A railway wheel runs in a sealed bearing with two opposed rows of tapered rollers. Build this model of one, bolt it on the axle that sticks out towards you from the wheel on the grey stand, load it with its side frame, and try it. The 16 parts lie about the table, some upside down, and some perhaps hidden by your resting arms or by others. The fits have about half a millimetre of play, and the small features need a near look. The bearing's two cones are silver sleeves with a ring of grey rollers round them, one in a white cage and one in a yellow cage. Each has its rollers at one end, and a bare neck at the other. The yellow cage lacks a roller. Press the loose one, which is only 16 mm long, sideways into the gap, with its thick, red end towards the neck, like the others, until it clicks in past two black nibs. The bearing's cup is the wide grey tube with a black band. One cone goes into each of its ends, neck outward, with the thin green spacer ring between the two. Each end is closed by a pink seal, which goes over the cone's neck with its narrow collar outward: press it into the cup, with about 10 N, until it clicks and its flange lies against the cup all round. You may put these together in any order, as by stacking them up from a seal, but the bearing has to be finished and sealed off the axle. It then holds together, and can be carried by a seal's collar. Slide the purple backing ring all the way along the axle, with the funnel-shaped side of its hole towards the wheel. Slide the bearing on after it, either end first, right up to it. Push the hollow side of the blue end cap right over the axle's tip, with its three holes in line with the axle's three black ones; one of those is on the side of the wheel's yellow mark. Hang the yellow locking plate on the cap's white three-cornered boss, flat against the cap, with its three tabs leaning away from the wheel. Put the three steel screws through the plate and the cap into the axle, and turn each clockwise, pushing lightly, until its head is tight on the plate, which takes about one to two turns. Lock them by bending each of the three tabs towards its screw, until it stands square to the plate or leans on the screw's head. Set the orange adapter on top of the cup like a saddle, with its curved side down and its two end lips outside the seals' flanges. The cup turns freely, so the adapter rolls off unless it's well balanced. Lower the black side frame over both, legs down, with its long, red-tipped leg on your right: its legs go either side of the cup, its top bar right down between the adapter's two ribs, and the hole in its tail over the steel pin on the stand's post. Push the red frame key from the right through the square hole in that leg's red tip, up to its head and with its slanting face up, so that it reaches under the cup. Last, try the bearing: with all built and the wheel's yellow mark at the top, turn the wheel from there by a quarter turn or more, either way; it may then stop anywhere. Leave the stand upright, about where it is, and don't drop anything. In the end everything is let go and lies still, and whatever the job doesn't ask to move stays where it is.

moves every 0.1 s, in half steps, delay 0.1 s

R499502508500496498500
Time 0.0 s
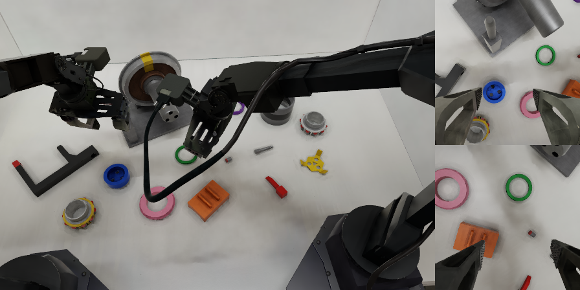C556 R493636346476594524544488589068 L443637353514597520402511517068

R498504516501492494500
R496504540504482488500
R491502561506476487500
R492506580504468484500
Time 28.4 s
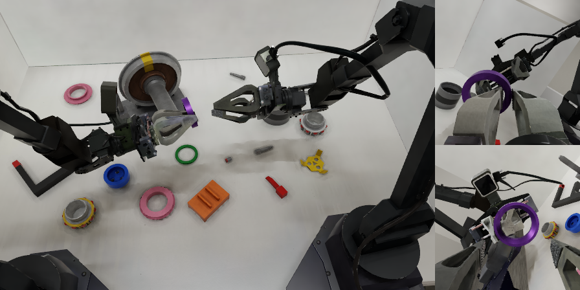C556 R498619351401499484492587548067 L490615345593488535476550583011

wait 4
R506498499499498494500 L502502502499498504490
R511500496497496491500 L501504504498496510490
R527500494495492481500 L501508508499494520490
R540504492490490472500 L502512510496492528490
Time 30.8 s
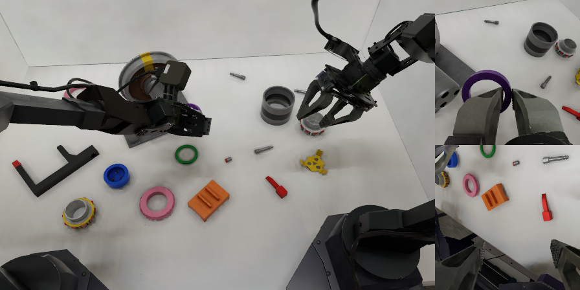C556 R549624348444582489580557517067 L490645366540573556411517542011

R584492517505530464500 L536542461468494527490
R584488517505530464500 L540536451466494525490
R584484517507530465500 L545534446466496525491
R584480517507532465500 L551534445466500525491
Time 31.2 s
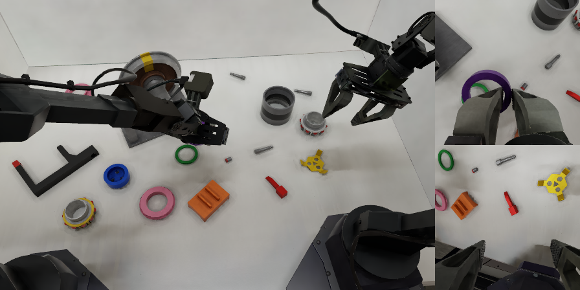C556 R565623349464593500593536501067 L496654357522590539406508534011

R581478512509532467500 L560536454466502523491
R579476512509530469500 L566538464466502523491
R559480513508522477500 L554526476477502517491
R555480512507522479500 L556526478479504515491
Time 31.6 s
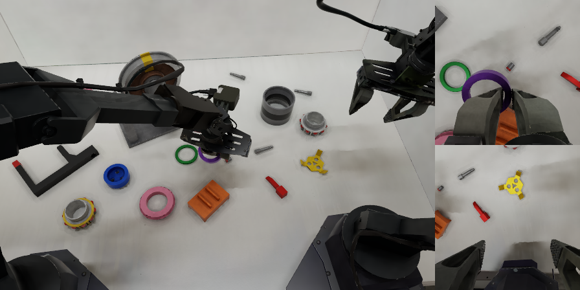C556 R576620348481598507597520487067 L503661351510597522406502533010

R553480510509522479500 L560528481478504513491
R555478512509522479500 L560528479478504513491
R539484512506514487500 L545514487487504508491
R532484513506512489500 L539508486491504505491
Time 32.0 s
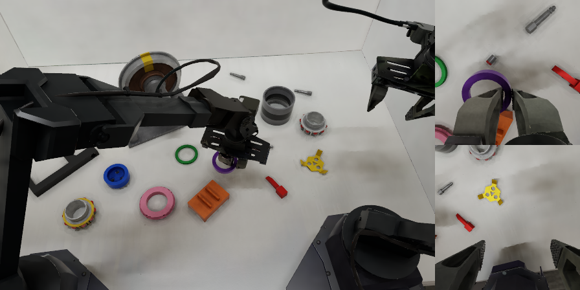C556 R584617348493599511597510476067 L511667347502600508406499534010

R532484513508512489500 L532508487491504505491
R532484513508514489500 L533508485491504505491
R530484513505512491500 L532504487491506505491
R524488514505510493500 L530500490493504503491
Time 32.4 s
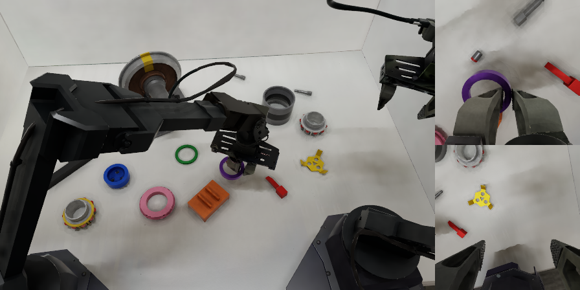C556 R588616347499599514596505471067 L515670344498600502406498535010

R520490513505508493500 L524500491495504503491
R516492515505506495500 L521496495
R514492512503506496500 L519494495498504500491
R516492513503508494500 L519496495498504502491
